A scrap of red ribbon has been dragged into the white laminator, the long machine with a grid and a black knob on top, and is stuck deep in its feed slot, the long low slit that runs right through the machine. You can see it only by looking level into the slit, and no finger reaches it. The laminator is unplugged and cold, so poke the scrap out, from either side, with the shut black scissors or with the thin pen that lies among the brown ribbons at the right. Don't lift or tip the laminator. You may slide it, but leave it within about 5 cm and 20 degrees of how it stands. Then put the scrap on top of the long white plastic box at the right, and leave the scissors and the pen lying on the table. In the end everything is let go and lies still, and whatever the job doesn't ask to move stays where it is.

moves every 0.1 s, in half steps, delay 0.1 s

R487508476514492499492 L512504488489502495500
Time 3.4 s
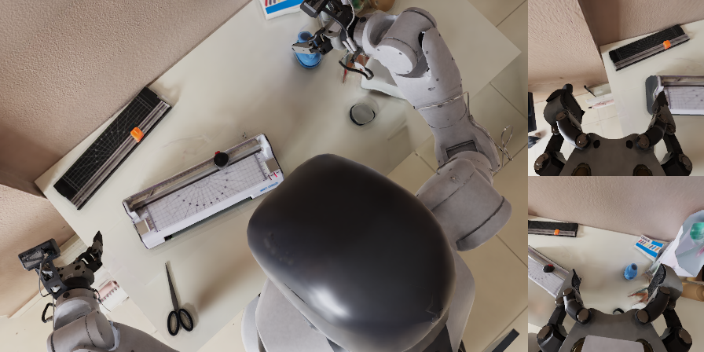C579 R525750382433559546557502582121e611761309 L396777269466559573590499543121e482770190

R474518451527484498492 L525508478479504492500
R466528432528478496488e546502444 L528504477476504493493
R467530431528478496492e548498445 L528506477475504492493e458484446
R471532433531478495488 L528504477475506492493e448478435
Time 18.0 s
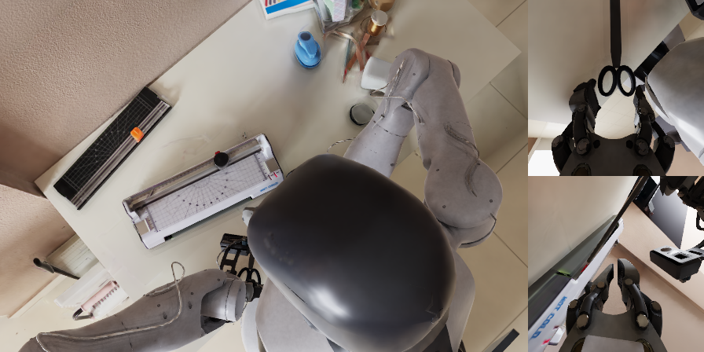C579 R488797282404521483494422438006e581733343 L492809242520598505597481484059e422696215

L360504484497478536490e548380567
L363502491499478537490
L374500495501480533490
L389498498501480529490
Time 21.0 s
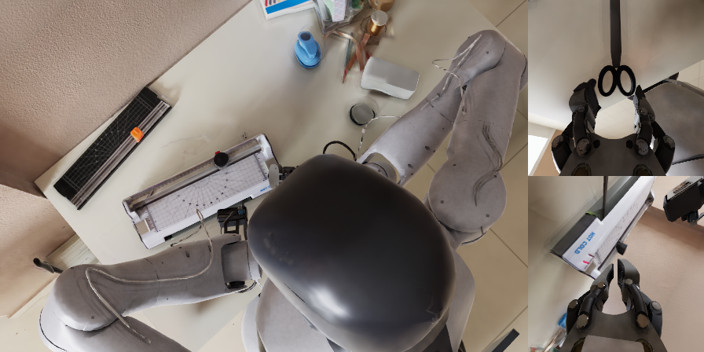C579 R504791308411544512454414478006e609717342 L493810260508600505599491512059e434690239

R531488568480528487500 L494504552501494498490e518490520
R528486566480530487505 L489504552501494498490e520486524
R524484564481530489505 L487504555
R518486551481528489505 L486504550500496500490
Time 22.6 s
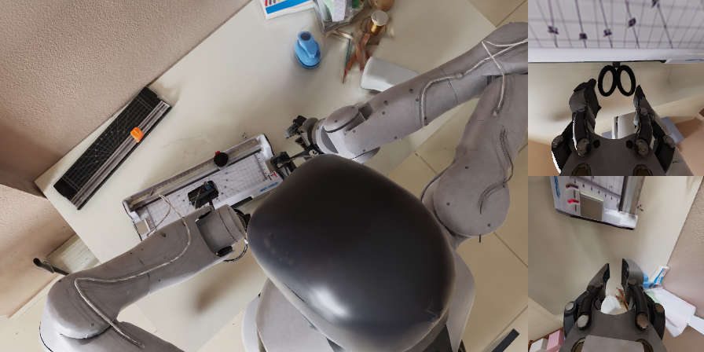C579 R520792332463590524446458573021e614709341 L487812279511598513585484550059e431696235

R499492513481526489500 L522500506499462497490e504520505
R499492513482528487500 L517498503499466497490e506506509
R500494512481528486500 L507498497500472500490
R500494512482526487505 L501498494500472500490
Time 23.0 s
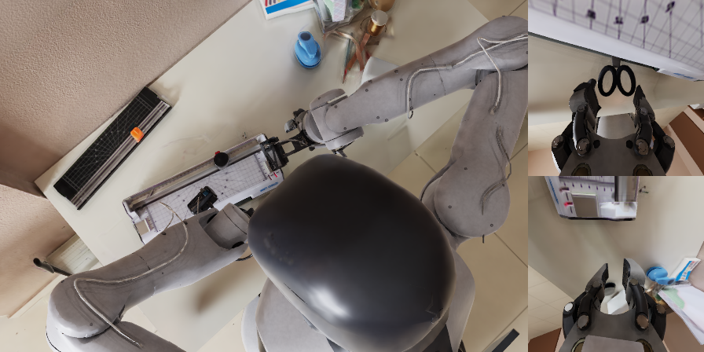C579 R522792334477596515459477588024e609708344 L489812280508598516569483570059e431700235

R502494513482528487505 L505500489497474498490e502500501
R499496509484524488505 L504498490497474498490e505494508
R498496508486520489500 L498498492496474502490
R497496501489516491500 L501498491496474502490
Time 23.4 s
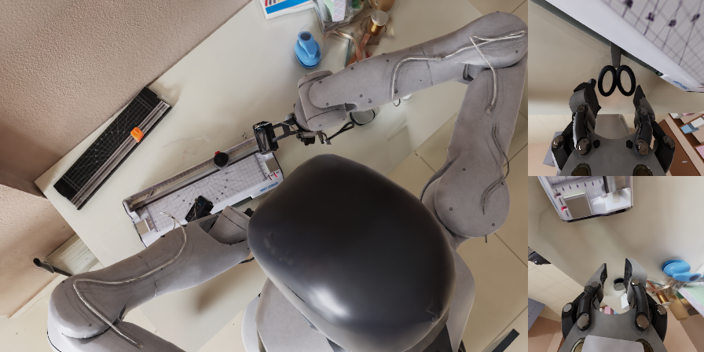C579 R523792335489599504474493596030e604707345 L489812279505599515553484583059e430701235

R497496498493512496500 L507498493496472500490
R495498492497504498500 L508496495496470500490
R495498490 L508496498496470500490
R492498486 L508498498494470499490
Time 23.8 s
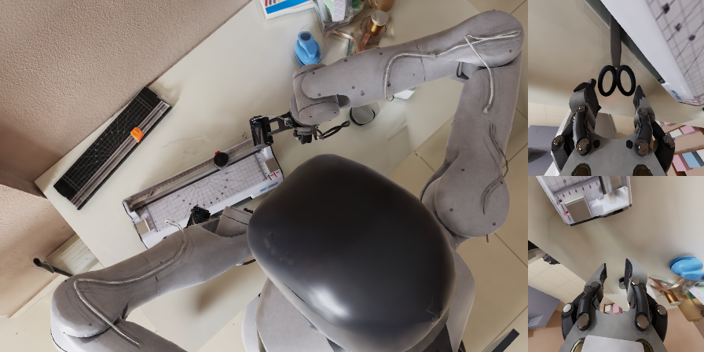C579 R523791335492600500481498598031e602707346 L489811278501599513533488593059e431703235

R493498484 L506498499494470499490
R490498478 L504498486498480499490
R487500471e475488506 L502498471498490499490
R482500461e467488508 L499500455e489494484
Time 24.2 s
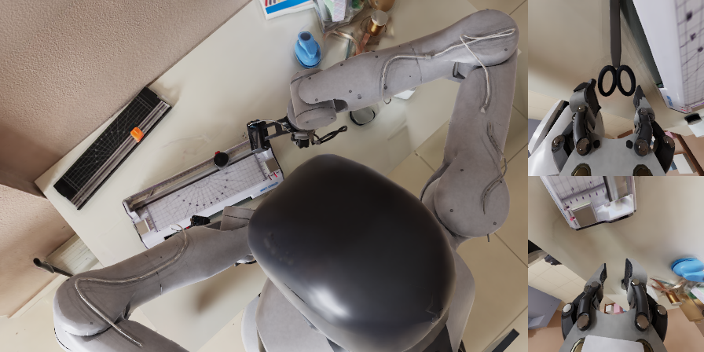C579 R521792331492600500482498598031e599707347 L490811276500599510516490598059e431705235

R479500457 L499500452
R472502446 L497500451
R468506438 L495500450
R465504431 L486500449499508502490
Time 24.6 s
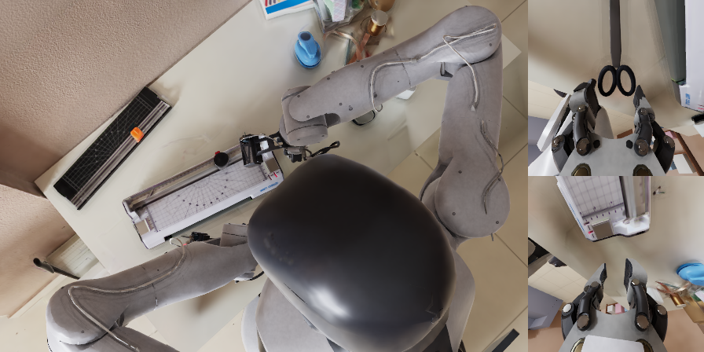C579 R517792323492600501482498598031e591706348 L490811266500600509515491598059e428704231

R465504431 L476502448498514503490
R464504429 L464502448498520503490
R464506429 L455502447497524505490
R465506431 L451502446496526507490
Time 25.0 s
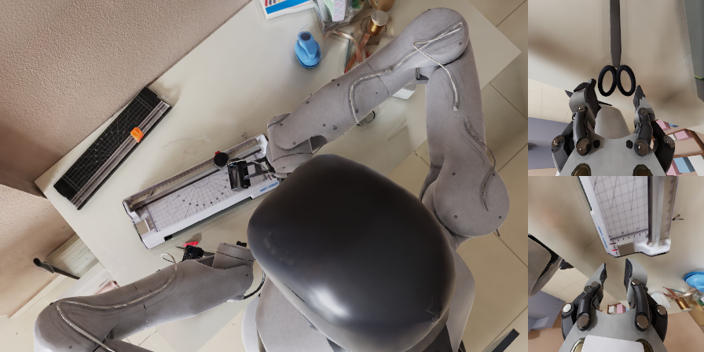C579 R510793310492600501482498598031e578708348 L484811256499600508528493596059e425701224

R465504431e425502489 L452502445496526507490
R465504431e423502484 L451502446497524505490
R465506434 L452502445497524505490
R478504459 L451504446496524507490
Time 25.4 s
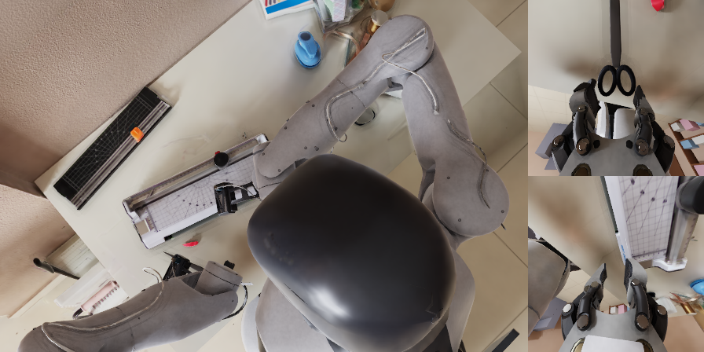C579 R503795297492600501482498598031e565710346 L475812245496600506547496588059e422696216

R493500481 L453506446497522505490e498464473
L455514454498514503490
L460518462498506503490
Re494484499 L467518473
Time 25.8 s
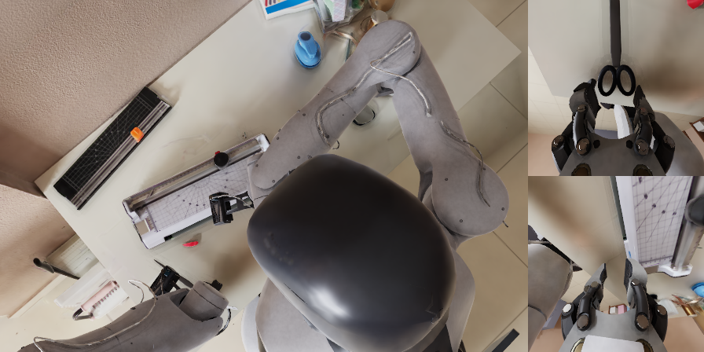C579 R501795294492600500481498598031e560710345 L466814236494600506558499581059e421690210

Re494482499 L482510484
R501498503 L486508489
L486510489
L485510486
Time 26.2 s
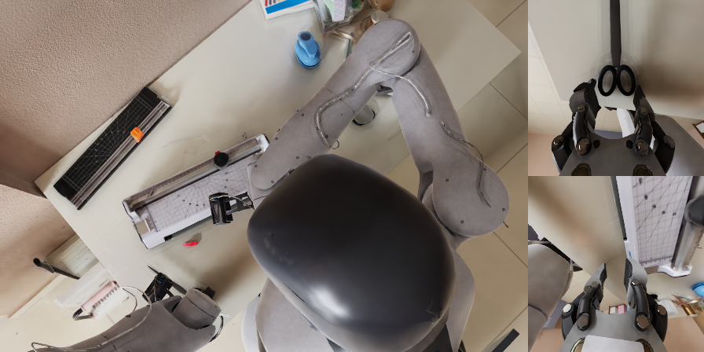C579 R501795293492600500481498598031e560709345 L462817232493600505559500581059e421690208

L486508489
L489506491
L490506494
L493506493
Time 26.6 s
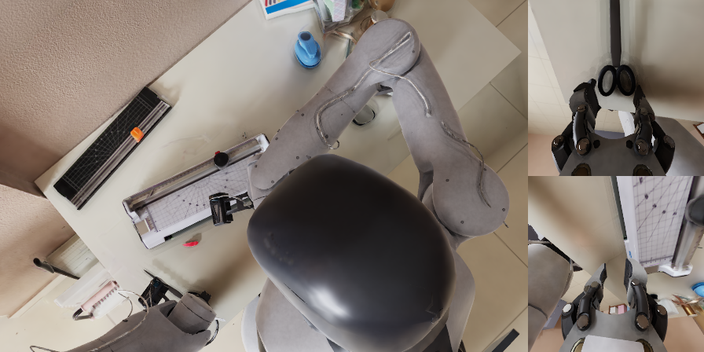C579 R501795293492600500481498598031e559709345 L459818230493600505559500581059e421690206

L491506495
L493506493
L495502497
Re496490500
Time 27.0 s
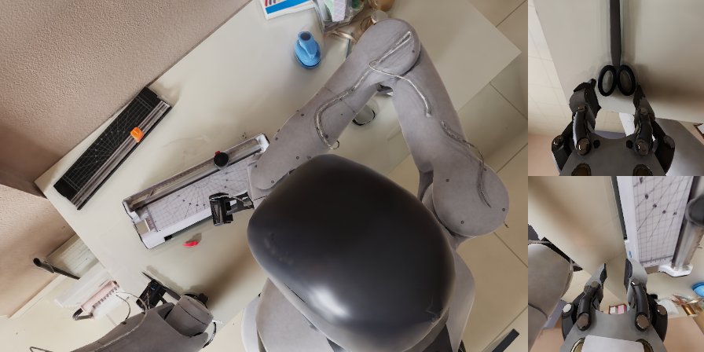C579 R501795293492600500481498598031e559708345 L458819229493600505559500581059e421690206

Re496490500
hold
hold
hold
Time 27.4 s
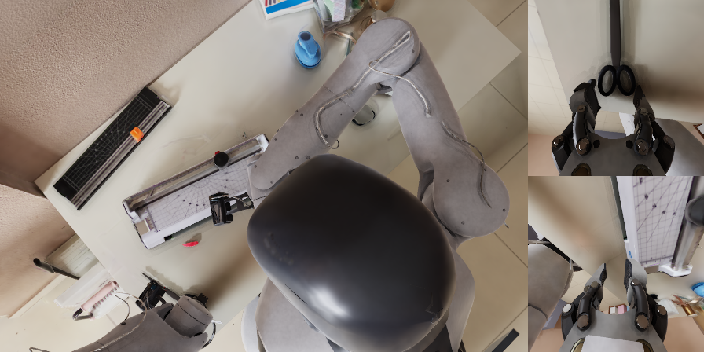C579 R501795293492600500481498598031e558708344 L458819229493600505558500581059e421689206

hold
R477506484500502500500 L500500500500500500521
R455514470 L500500500500500500521
R444518461497502501500 L500500500500500500517
R442518460
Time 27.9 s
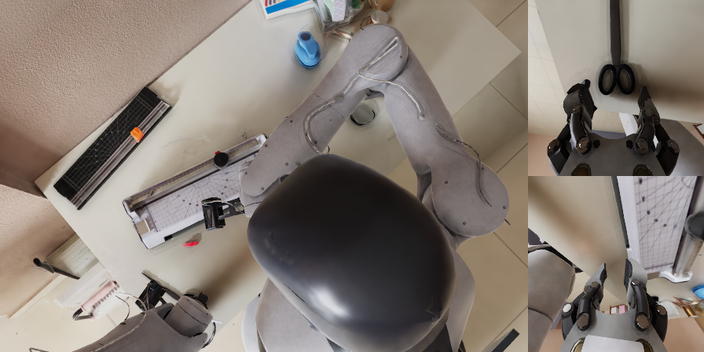C579 R496797290492600501482498598031e553709342 L458819229493600505558500581077e421689205

R442518460 L495476497
R443518458500502500500 L491450495500502500500
R445518459 L473448490503508502500
R443516458 L457456486504512505500
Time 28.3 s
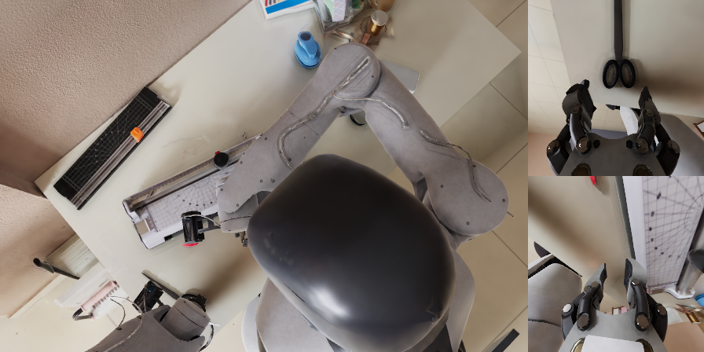C579 R484800283492600500484498599031e542713335 L457813228494600506560499580078e422683202

R443516458 L444464477503512507500
R446516458500502500500 L440468475504514505500
R446518458 L435472472503516507500
R445518459 L433472471502516508500
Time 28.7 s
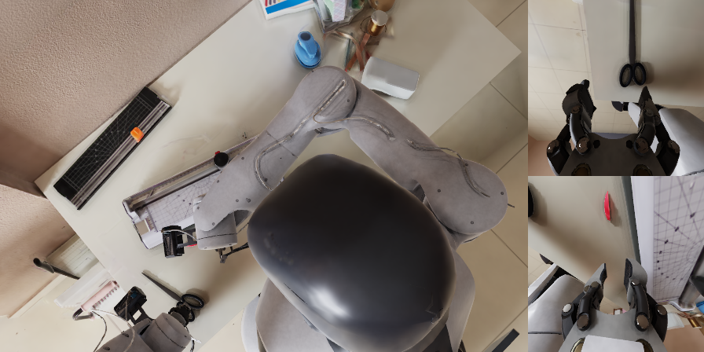C579 R473804275492600501484498599031e532717326 L447806224492599510568498573078e426670196

R466510475 L458482481501508506500
R472512481498502499500 L461484483501506506500
R469516481 L463484484502510504500
R468516480 L458482481501508506500
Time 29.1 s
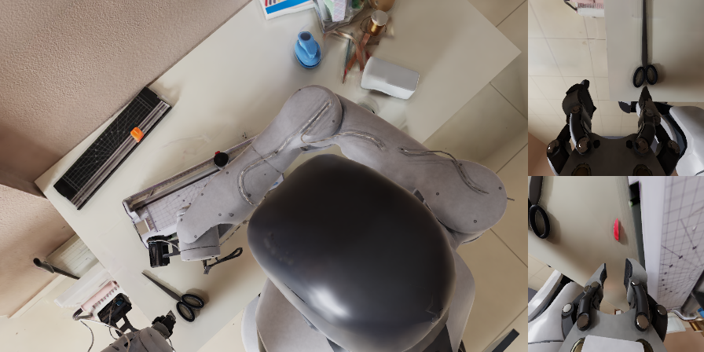C579 R465807271492600501485498599031e526719319 L439802220490599513574498567078e430662195

R481510486 L472488488
R485512493 L485496493
R484514495 L496500500
R484514495
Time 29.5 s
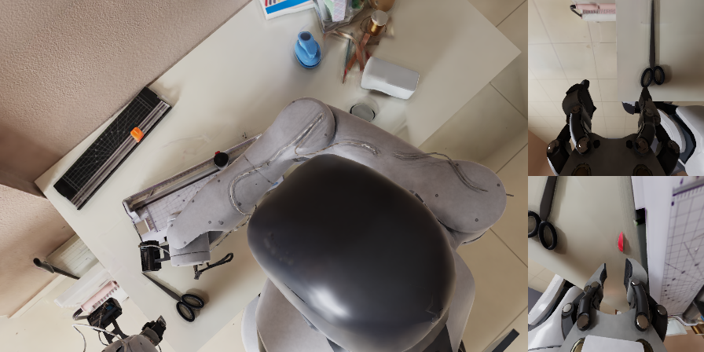C579 R461809268492600500485499599031e524721314 L434801218489598514576499566078e432659195

R486512496
R488510497
R489508498e499516490
R489508498e501516491
